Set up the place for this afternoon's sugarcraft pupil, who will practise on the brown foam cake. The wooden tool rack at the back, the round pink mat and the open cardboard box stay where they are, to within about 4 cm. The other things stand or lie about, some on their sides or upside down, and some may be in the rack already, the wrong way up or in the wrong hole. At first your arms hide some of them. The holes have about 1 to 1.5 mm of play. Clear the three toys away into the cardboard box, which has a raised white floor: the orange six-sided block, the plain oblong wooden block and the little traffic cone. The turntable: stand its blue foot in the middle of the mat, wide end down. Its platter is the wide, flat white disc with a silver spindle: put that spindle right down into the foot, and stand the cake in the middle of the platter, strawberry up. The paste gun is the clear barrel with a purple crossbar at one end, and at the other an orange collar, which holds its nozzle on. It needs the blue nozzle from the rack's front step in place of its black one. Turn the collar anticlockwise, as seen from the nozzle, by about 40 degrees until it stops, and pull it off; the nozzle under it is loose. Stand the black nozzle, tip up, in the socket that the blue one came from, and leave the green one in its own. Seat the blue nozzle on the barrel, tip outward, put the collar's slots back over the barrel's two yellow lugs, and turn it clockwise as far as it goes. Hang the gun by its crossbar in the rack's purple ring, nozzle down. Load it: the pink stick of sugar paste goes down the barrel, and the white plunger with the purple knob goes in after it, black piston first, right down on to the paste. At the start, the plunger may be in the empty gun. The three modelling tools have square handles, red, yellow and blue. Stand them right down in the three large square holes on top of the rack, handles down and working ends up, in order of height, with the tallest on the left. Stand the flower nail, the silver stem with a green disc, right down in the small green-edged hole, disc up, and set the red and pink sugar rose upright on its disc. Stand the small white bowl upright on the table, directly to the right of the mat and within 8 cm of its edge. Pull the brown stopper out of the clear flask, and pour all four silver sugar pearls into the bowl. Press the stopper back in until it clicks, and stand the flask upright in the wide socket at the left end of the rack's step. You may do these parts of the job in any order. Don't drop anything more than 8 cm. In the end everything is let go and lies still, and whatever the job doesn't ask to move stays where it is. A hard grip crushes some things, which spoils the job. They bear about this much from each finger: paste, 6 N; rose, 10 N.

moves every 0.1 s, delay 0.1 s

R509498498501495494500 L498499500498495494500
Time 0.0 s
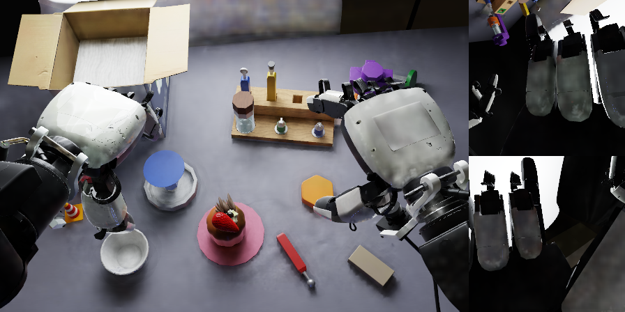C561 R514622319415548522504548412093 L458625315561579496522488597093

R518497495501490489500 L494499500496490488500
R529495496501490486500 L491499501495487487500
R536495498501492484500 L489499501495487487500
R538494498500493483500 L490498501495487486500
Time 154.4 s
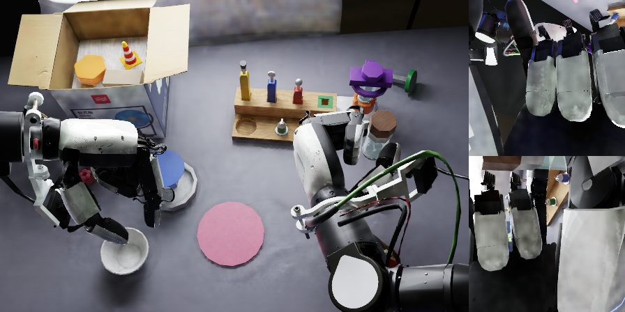C561 R535642334554571545564500424027 L458635302554513417583513555023

R535480504 L488513496510499501500
R528484504 L491508497506499501500
R516492502 L489510497508499500495
R504498500 L485517497515500500495
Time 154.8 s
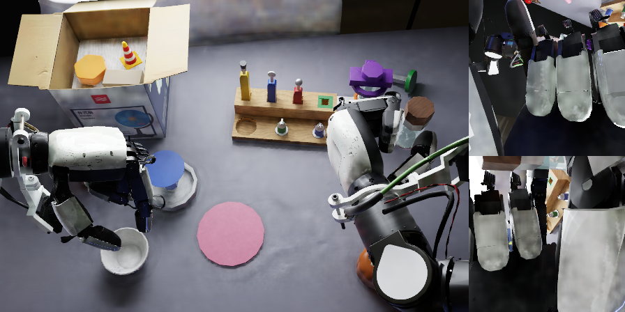C561 R545637335554571545564500423027 L454640302554525419582505557023

R498501499 L480521494516499502494
L481520494515499501500
L482519494515499500500
L483520493515499500500
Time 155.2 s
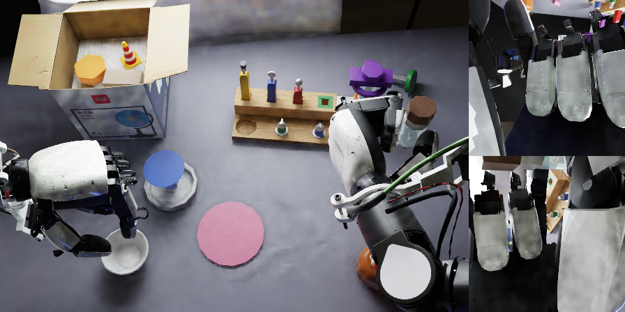C561 R545637335554571546565500424027 L447648302553546429582492556018

L490512493508499500500
L492510494507499500500
L491510498510500500500
L490511496509500500500
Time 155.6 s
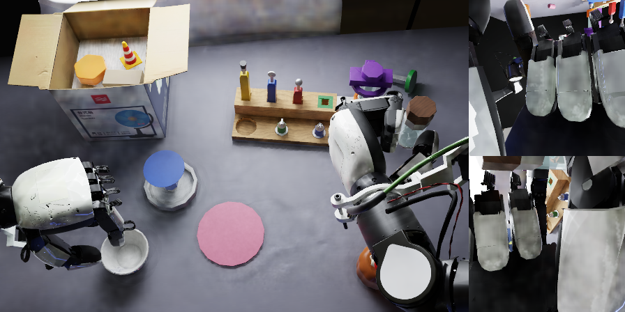C561 R545637335554571546565500424027 L442654301554558438582482555018

L494508497505500500500
L496506497504500500500
L495506499506500500500
L495506498505500500500
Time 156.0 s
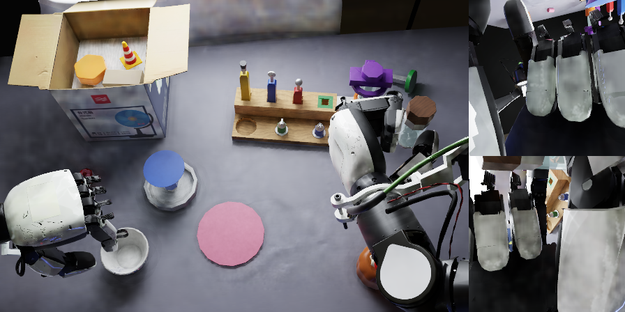C561 R545637335554571546565500424027 L439657301553564444582478552018

L496506498504500500500
L495506499505500500500
L494506499505500500500
L496504499503500500500
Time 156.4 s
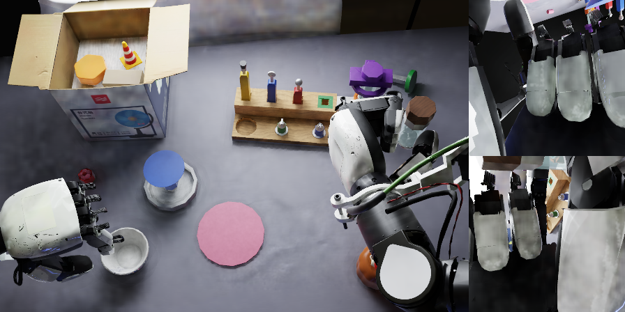C561 R545637335553571546565500424027 L438659300553568449582474550018

L498502500
hold
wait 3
L502506500
L505512500
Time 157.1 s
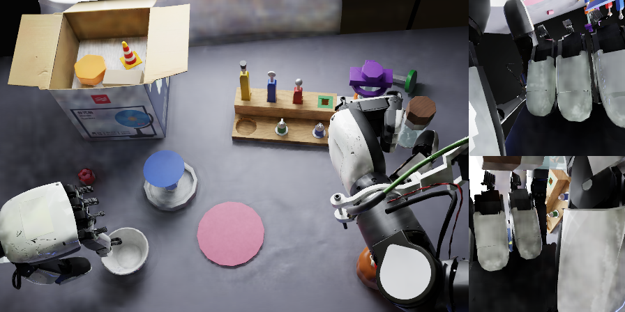C561 R545637335553571546565500424027 L437660300553569450582473550018

L507516499
L507517499
L505510500
L503505500
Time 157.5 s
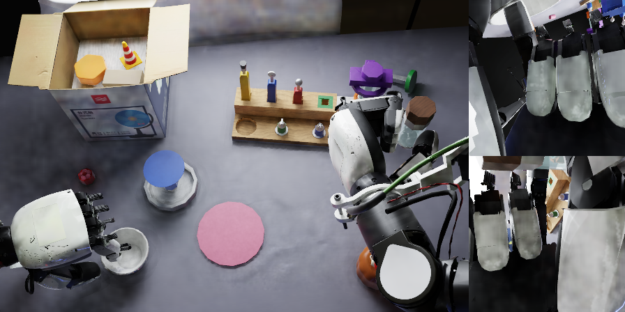C561 R545637335553571546565500424027 L439666299553569450582473550018

L502503501
L501502501501500500484
L500501501501500500484
L500501500500500500492
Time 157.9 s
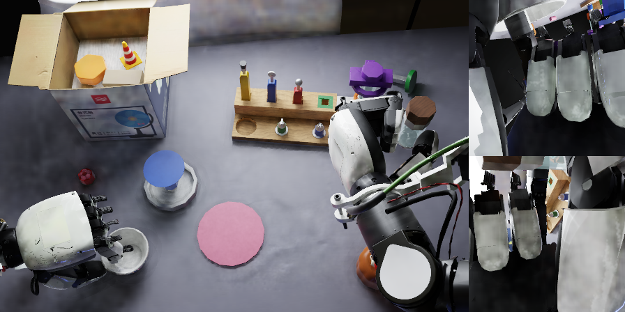C561 R545637335553571546565500424027 L440667300553569451582473550006

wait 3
L500496500
L500493499
L500486499
L500480499
